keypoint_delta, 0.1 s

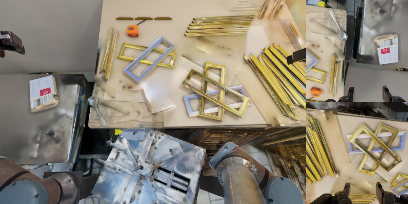R 435 377 302, -6 91 42, -99 -1 -13, 48. L -407 368 316, -8 90 43, -99 0 -17, 50. Camera 750, 1 92 39, 100 -1 0

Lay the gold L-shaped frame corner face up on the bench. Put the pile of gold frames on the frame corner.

R469586523477511481495511450 L586556570484507447457507494
